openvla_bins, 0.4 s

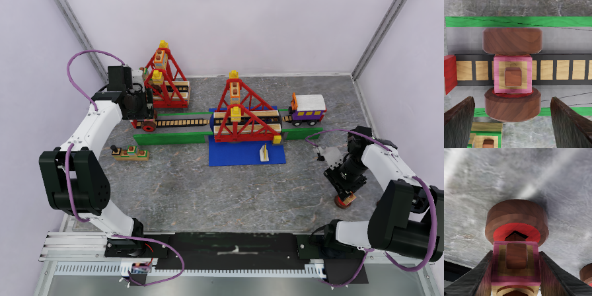R 408 154 816, 3 52 85, 85 -47 25, 31. L -278 -121 882, 2 -16 99, 100 -3 -3, 55. Camera 850, -3 -49 -87

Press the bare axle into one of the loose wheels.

128 128 128 128 128 128 51 128 128 128 128 128 128 163
